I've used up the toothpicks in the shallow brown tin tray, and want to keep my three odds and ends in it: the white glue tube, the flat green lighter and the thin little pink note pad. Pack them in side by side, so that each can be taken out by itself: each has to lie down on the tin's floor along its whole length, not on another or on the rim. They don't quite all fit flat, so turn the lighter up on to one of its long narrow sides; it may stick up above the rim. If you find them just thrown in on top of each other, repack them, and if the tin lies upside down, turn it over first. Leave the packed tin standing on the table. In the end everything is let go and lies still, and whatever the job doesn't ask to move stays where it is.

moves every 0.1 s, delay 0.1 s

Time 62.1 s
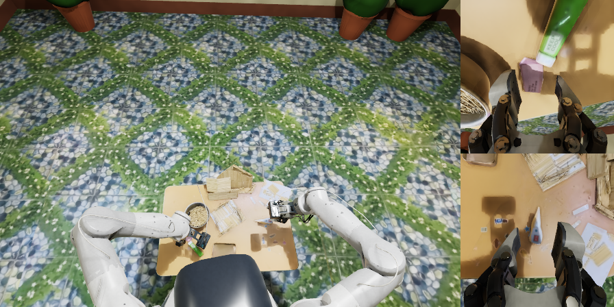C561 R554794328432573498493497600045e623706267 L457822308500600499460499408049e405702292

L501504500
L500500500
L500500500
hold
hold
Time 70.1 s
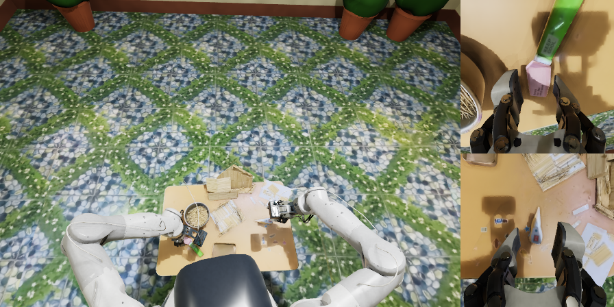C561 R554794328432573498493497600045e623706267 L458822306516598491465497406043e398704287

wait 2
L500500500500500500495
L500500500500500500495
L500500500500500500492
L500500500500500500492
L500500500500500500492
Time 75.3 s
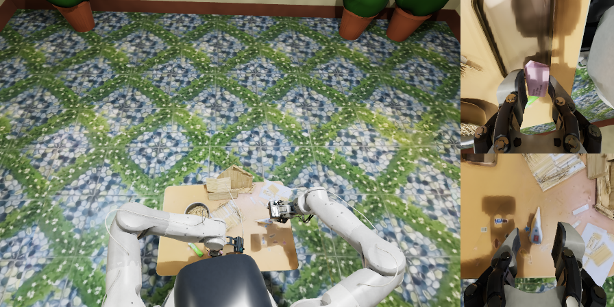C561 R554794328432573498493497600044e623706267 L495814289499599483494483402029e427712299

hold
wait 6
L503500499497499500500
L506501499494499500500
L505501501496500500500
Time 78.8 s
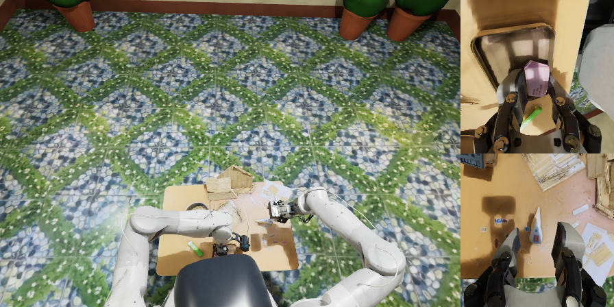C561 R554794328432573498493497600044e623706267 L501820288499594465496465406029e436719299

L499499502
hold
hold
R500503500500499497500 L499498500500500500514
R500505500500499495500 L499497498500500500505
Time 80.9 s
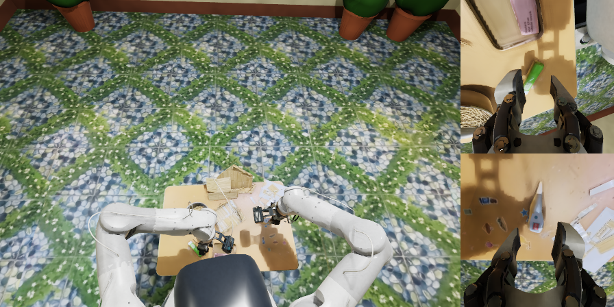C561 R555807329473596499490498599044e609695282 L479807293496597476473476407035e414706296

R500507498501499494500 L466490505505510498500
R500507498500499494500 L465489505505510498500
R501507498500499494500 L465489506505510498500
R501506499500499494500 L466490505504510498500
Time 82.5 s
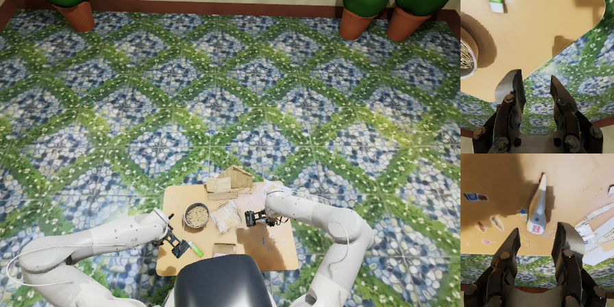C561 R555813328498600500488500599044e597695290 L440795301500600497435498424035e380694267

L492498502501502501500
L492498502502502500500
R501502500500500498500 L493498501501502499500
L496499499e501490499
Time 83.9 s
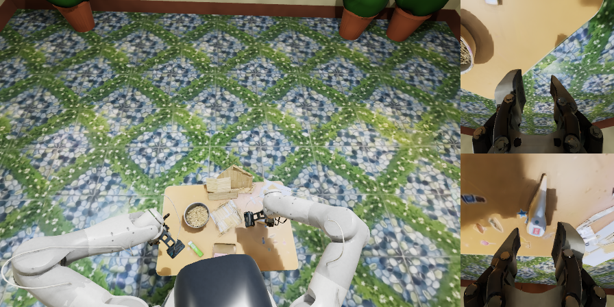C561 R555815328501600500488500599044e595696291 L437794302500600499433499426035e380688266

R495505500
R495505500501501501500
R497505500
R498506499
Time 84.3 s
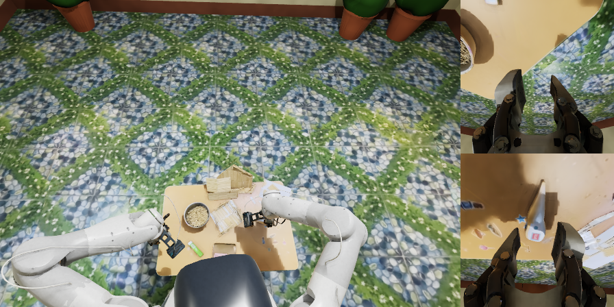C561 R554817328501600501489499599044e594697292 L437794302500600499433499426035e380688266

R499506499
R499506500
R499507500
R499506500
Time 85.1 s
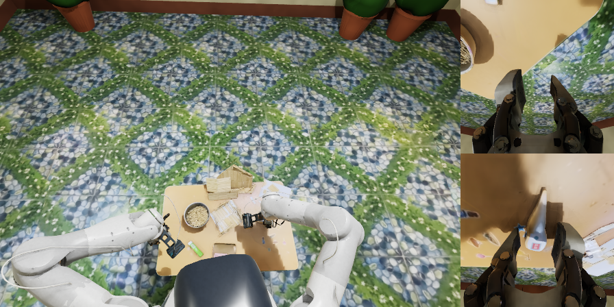C561 R554822328500600501489499599044e593700293 L436794302500600499433499426035e380688266

R499504500
R499504500
R500500500
hold
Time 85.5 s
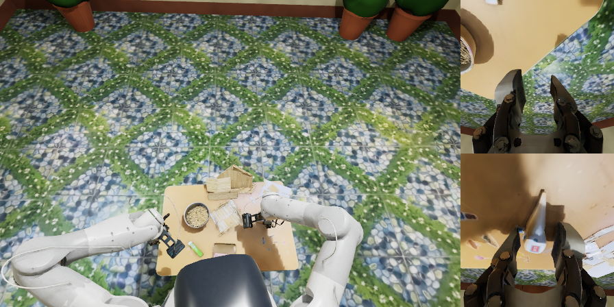C561 R554822328500600501489499599045e593700293 L436794302500600499433499426035e380688266

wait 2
R500500500500500500494
R500499500500500500494
R500499500500500500488
R500499500500500500488
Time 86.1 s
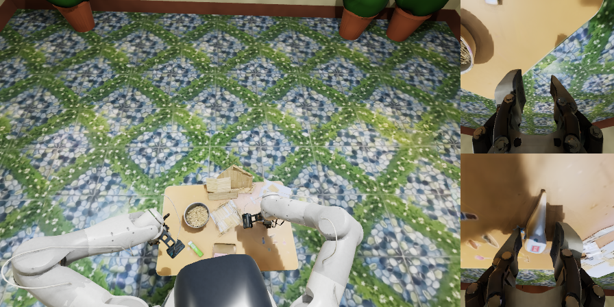C561 R554822328500600501488499599037e593700293 L436794302500600499433499426035e380688266

R500499501500500500488
R500499501500500500488
R500500501500500500488
R500500500500500500488
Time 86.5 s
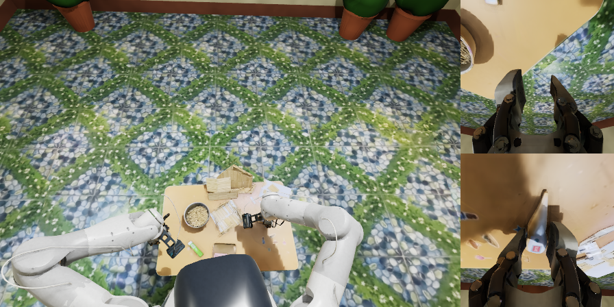C561 R554822328500600501488499599028e593700293 L436794302500600499433499426035e380688266

R500500500500500500494
R500500500500500500494
R500500500500500500494
R500498500500500500504
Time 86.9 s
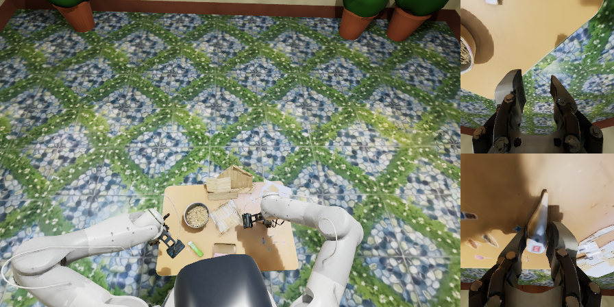C561 R554822328500600501488499599028e593700293 L436794302500600499433499426035e380688266

R500496500
R500495500
R500495500
R500497500
hold
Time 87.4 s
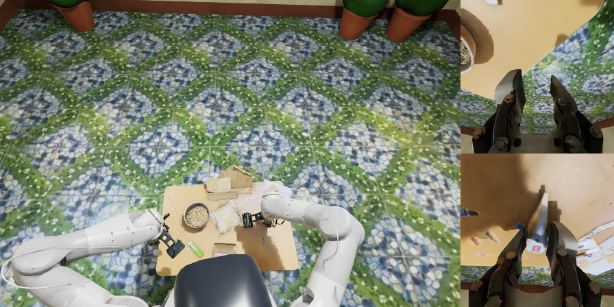C561 R554820328500600501488499599028e593699293 L436794302500600499433499426035e380688266

hold
hold
R498494498
R496489497
R486483490500502500500
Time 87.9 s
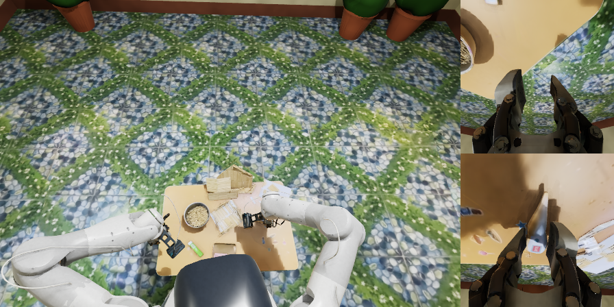C561 R553818328501600500489500599028e593697292 L436794302500600499433499426035e380688266

R478480483
R472482478500502501500
R472486478501502500500
R474489479500502500500
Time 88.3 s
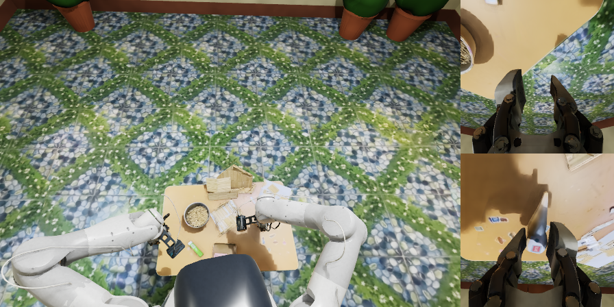C561 R544812320501600501494499600028e592694292 L436794302500600499433499426035e380688266

R473492478500502500500e495502503
R472494478500502500500e494505504
R472496475499502501500
R472499476500502501500
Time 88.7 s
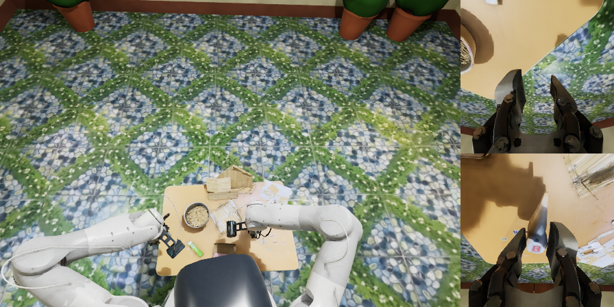C561 R533809312501600501498499600028e589694294 L436794302500600499433499426035e380688266

R472501476500502500500
R473502476499502500500
R474505477
R477507479500502500500
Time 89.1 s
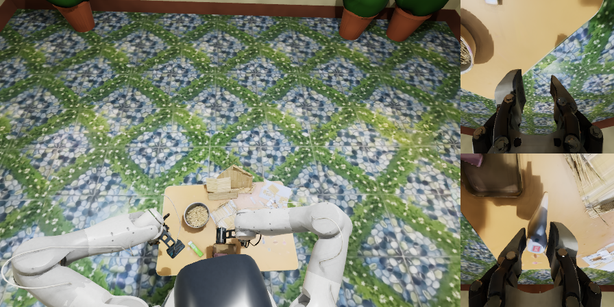C561 R523809305501600501502499600028e584696296 L436794302500600499433499426035e380688266

R480507481e488516505
R484505485e491515504
R489504489499501501500
R491504492
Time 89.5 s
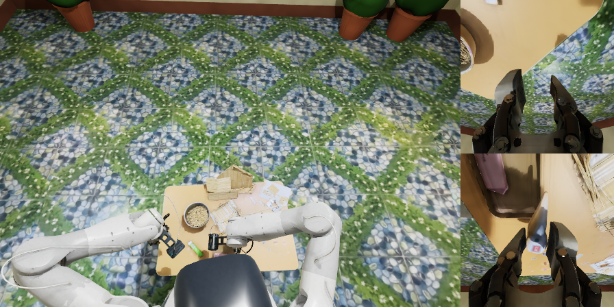C561 R516811299500600501504499600028e578701298 L436794302500600499433499426035e380688266

R492504493
R491504493
R493503494500501500500
R494503494
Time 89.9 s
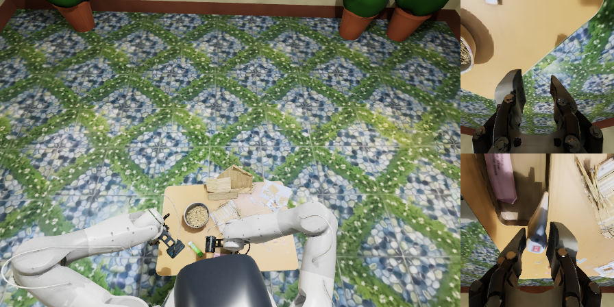C561 R513812296500600501505499600028e576702299 L436794302500600499433499426035e380688266

R494503495
R494504494
R495503496500501500500
R497502497
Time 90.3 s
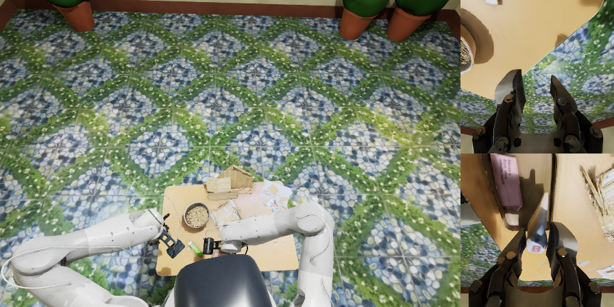C561 R511813295500600501506499600028e575703299 L436794302500600499433499426034e380688266

R498501499
hold
hold
R497502500
R495504500
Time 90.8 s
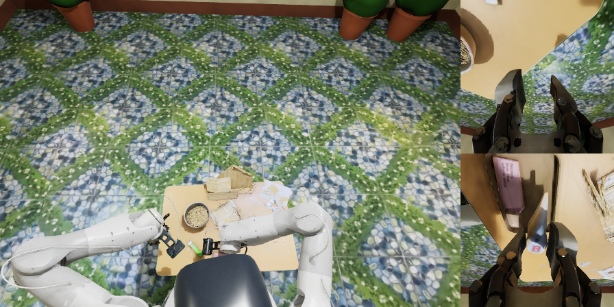C561 R510814294500600500506499600028e574704299 L436794302500600499433499426034e380688266

R496503500
R495503500
R494504501
R495504500
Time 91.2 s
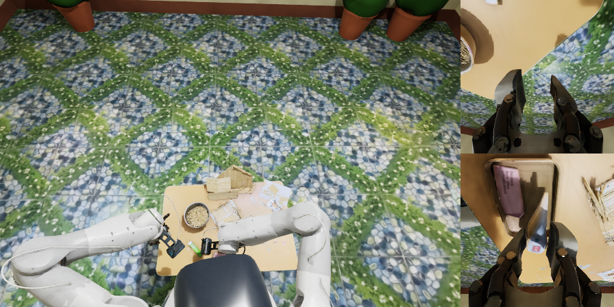C561 R508815295500600501506499600028e572705300 L436794302500600499433499426034e380688266

R495503500
R493504500
R494504500
R496505500
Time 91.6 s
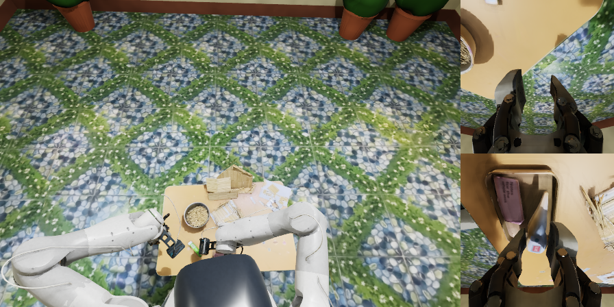C561 R507816295500600501506499600028e570707300 L436794302500600499433499426034e380688266

R497506500
R497505500
R499506500
R499507500
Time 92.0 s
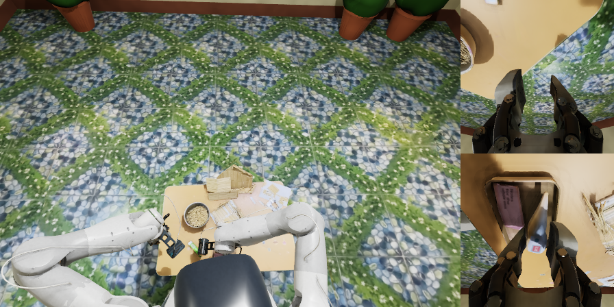C561 R505818295500600500507500600028e569708300 L436794302500600499433499426034e380688266

R500506500
R500505500
R500505500
R500506499
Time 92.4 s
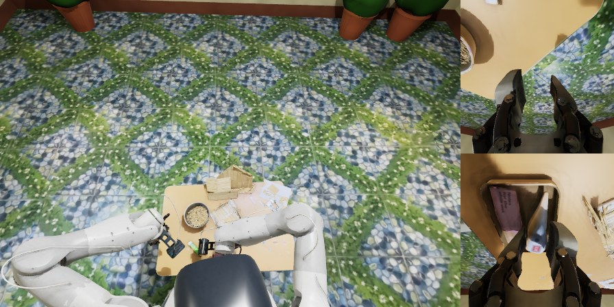C561 R506820295500600500507500600028e568709300 L436794302500600499433499426034e380688266

R499505500
R500505500
R500504500
R500500500
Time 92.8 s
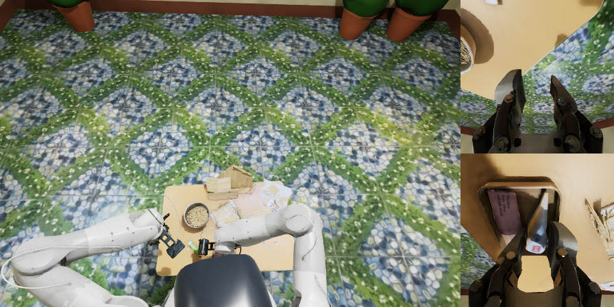C561 R505821295500600500507500600028e568710300 L436794302500600499433499426034e380688266

hold
R500499500
hold
R500498498500500500514
R500497497500500500506
R500498498
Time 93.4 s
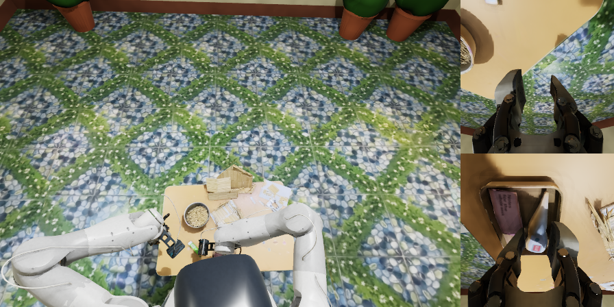C561 R505821294500600500507500600035e568710300 L436794302500600499433499426034e381688267

R500499498 Le507486507
R500499498 Le509482509
R500500497 L498499500
R500498498
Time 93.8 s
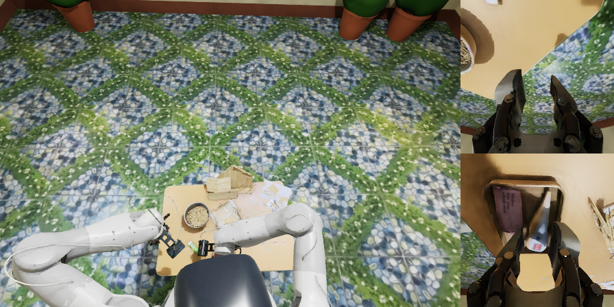C561 R505821294500600500507500600034e568710300 L437794302500600499432499426034e382685268

R500496498
R500490499 Le511480510
R501484500 Le514477512
R501482503499505502494 L496499501
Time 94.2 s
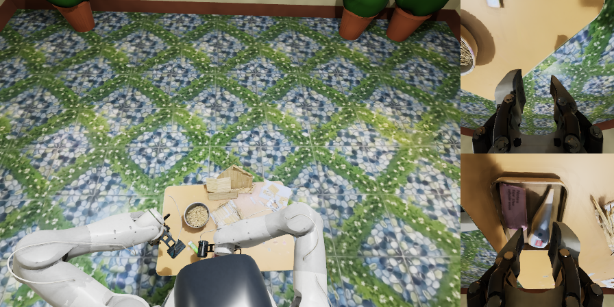C561 R505817293501600500507500600034e570708300 L437794302500600499432499426034e384682270

R501482504497508504494
R503484506495512506494 Le511484508
R503486507494515507500 Le514481510
R503488508494516507500 L497499501
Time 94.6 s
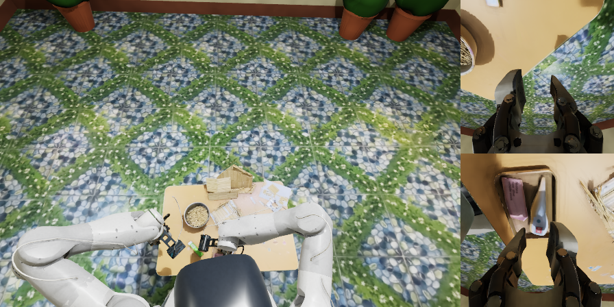C561 R507811294493600494523508597027e578707298 L437794302500600499432499426034e386678271

R503488508494516507500e532510492
R503488508493517507500e533511490
R503488506492517508500 Le513485508
R503488507494516508500 L503502500e515485512
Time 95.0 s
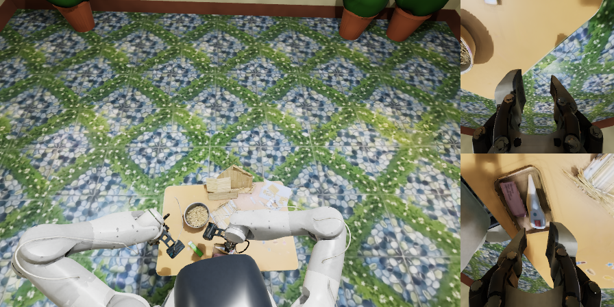C561 R508806297480597487543520588026e590709295 L437794302501600499433500426034e389676273

R504488507494516507500 L502503501
R503488506493516507500 L514511500
R503488508493517507500 L524518500
R503489507494515507500 L530522499
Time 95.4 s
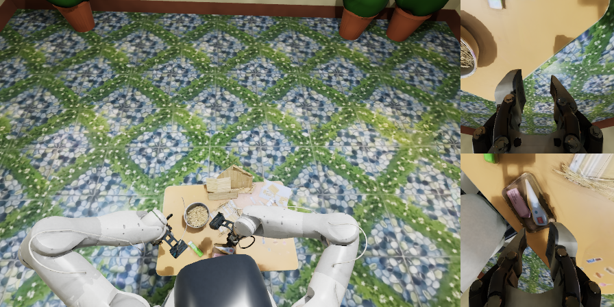C561 R509801300467593484560533573026e599711290 L442798302500600499433499426034e395675279

R503491506495513506500e521510486 L530523500
R502493504496511505500e516510488 L526520499
R502493503496510505500 L525519499
R502493503496509504500 L523518500
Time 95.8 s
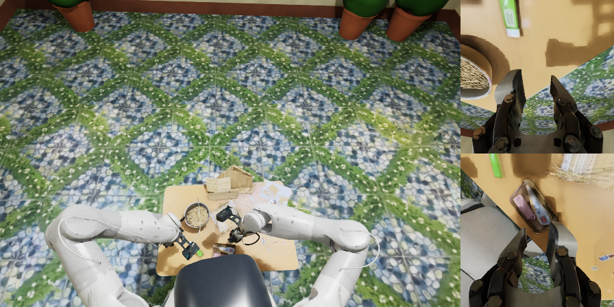C561 R510797302458589485568542560026e606714285 L452806302500600499433499426034e404681289

R502494504497508503500 L521516500
R501495503498507503500 L517513500
R501497502499504502500 L510508500
R501498501499503502500 L508507500
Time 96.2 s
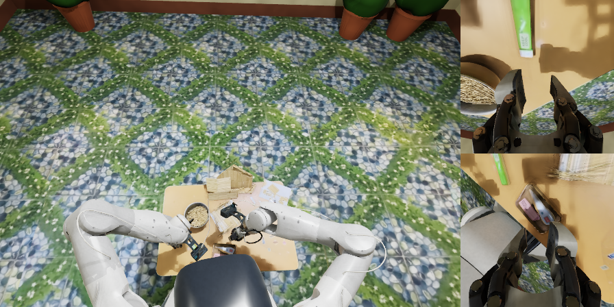C561 R511795303453587486571547553026e609715282 L459810302500600499432499426034e409686293

R501498501498504502500 L508507501
R501498501498504501500 L509506500
R500498502499503501500 L507505500
R500498502499502501500 L507506500
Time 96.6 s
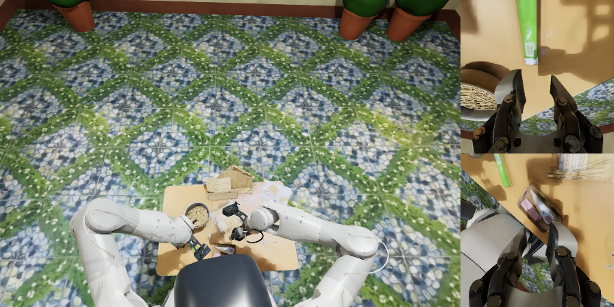C561 R511794303451586486573549548026e611715281 L462813302500600499432499426034e412688295

R501499501499502501500 L507506501
R501499501499503501500 L507505501
R501499501 L505504501
L502503500e501504501
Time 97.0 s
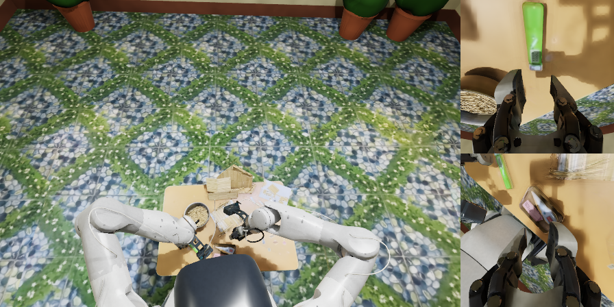C561 R511794304449585486573551545026e611716280 L464814302500600499432499426034e414690296

hold
hold
hold
hold
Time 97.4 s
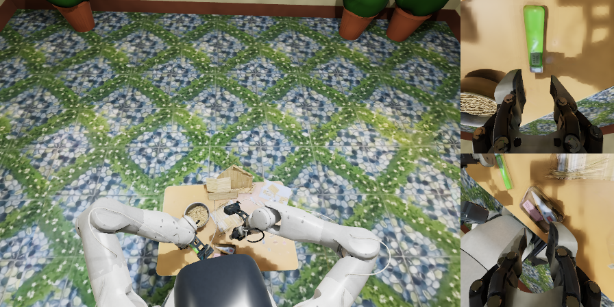C561 R511794304449585487573551545026e612716280 L464815301500600499433499426034e414690296

hold
hold
hold
hold
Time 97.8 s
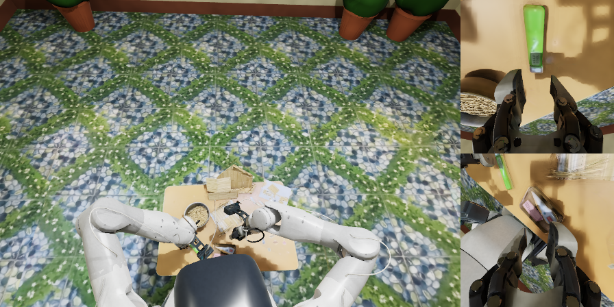C561 R511794304449585487573551545026e612716280 L464815302500600499433499426034e414691296

hold
L502502499501501500500
L504504498
L503504496
L503504495
L504505496
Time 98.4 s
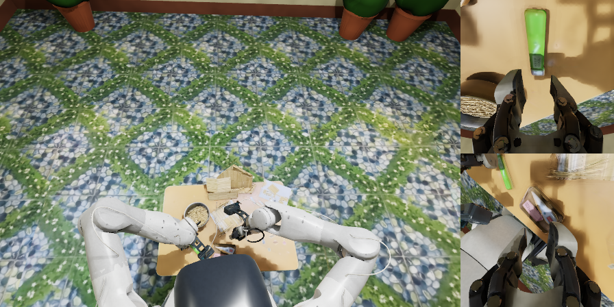C561 R511794304449585487573551545026e612716280 L465816301500600500432500427034e415691297

L504505496
L502506497
L501507498
L501506498
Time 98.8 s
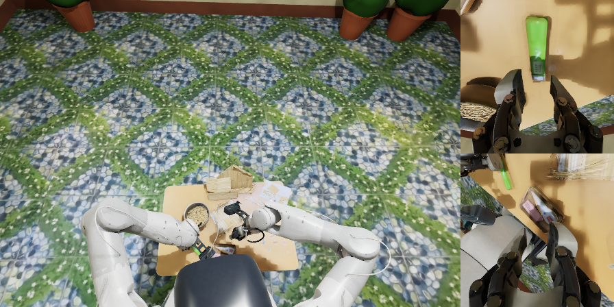C561 R511794304449585487573551545026e612716280 L466818301500600500432500427034e416693297

L501507498
L500508498
L500507498
L500505498
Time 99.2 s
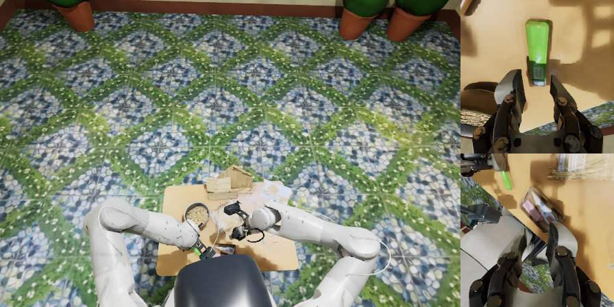C561 R511794304449585487573551545026e612716280 L466820300500600500432500427034e417695298

L500504499
L500505498
L500505498
L500505498
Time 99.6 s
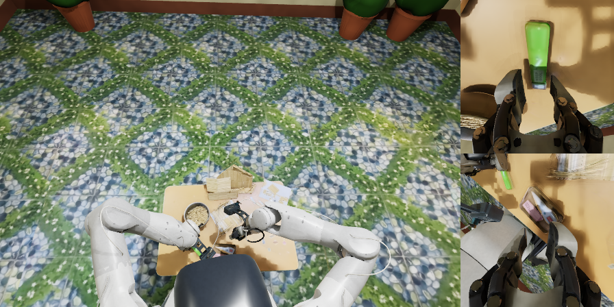C561 R511794304449585487573551545026e612716280 L466822301500600500432500427034e417696298

L500505499
L500500500
hold
L500499500
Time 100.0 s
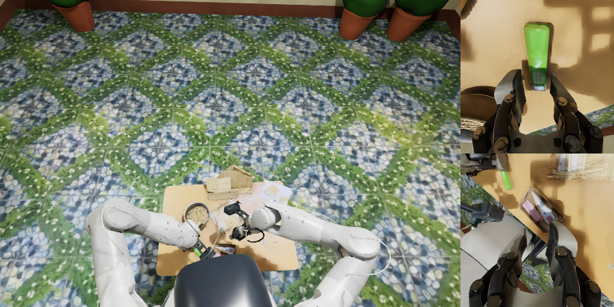C561 R511794304449585487573551545026e612716280 L466822301500600500432500427035e418696298

hold
L500500500500500500494
L500500499500500500494
L500500499500500500488
L500500499500500500488
L499500500500500500488
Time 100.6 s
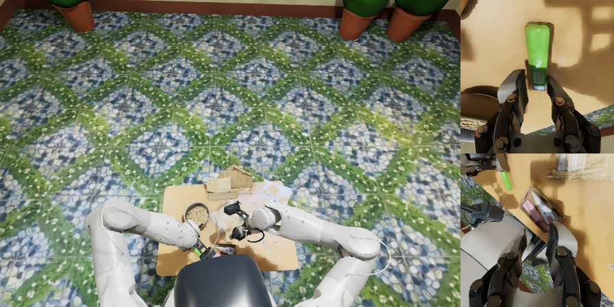C561 R511794304449585487573551545026e612716280 L467822300500600500432500427021e418696298

L499500500500500500488
L500500500500500500489
L500500499500500500494
L500500499500500500494
